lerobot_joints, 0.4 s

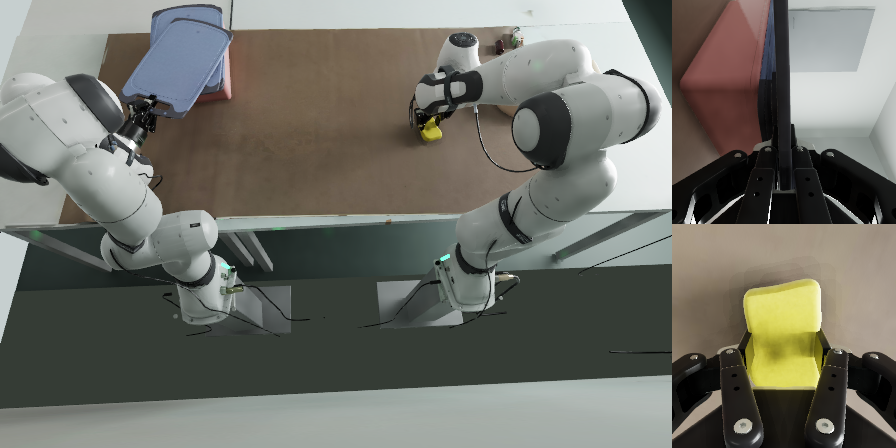R joints 7 -4 2 -146 0 142 -3, 441 -331 32, -1 1 -100, 23 -97 -1, 51. L joints 8 4 27 -155 -120 98 71, 506 552 121, 94 -34 0, 0 -1 100, 8. Camera -289 23 1041, 36 -2 -93, -4 -100 1
{"right_j1.pos": 7.3, "right_j2.pos": -4.0, "right_j3.pos": 1.8, "right_j4.pos": -145.7, "right_j5.pos": 0.0, "right_j6.pos": 141.9, "right_j7.pos": -2.6, "right_grip.pos": 58, "left_j1.pos": 8.1, "left_j2.pos": 4.5, "left_j3.pos": 27.2, "left_j4.pos": -155.2, "left_j5.pos": -120.2, "left_j6.pos": 97.8, "left_j7.pos": 71.4, "left_grip.pos": 10}

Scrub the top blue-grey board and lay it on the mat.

{"right_j1.pos": 9.9, "right_j2.pos": -20.6, "right_j3.pos": 0.2, "right_j4.pos": -154.2, "right_j5.pos": 27.5, "right_j6.pos": 137.2, "right_j7.pos": -1.6, "right_grip.pos": 13, "left_j1.pos": 7.4, "left_j2.pos": -14.3, "left_j3.pos": 23.9, "left_j4.pos": -151.1, "left_j5.pos": -101.7, "left_j6.pos": 113.4, "left_j7.pos": 50.4, "left_grip.pos": 0}
